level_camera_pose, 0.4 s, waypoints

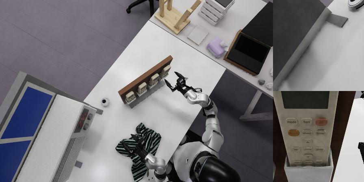R 201 856 284, -56 28 78, 81 -2 59, 68. L -44 914 -63, -73 24 64, 59 69 41, 77. Camera 1089, 0 97 23, 100 0 0
R550714321444528578581498559068 L489728234427524564559569541077

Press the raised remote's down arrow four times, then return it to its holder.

R553714317441522578580500560068 L489728234427524564559569541078
